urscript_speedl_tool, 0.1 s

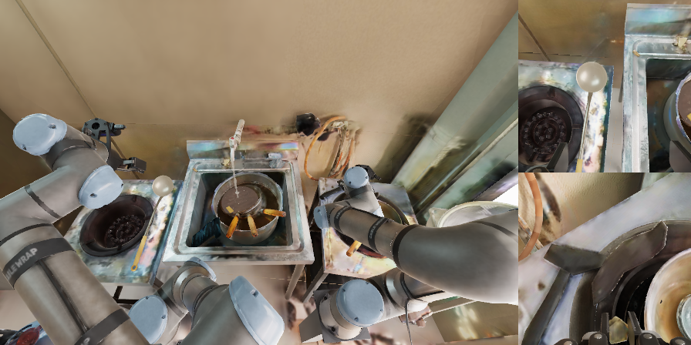R 430 843 590, 34 86 37, 73 0 -68, 20. L -416 524 459, -6 88 47, 100 2 8, 88. Camera 951, 0 76 65, 100 1 0

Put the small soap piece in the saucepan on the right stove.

speedl(in_tool([-0.001, 0.222, 0.037, -0.15, 0.02, 0.22]), a=5) # right
rq_move(255) # right
speedl(in_tool([0.000, 0.000, 0.000, 0.00, 0.00, 0.00]), a=5) # left
rq_move(0) # left
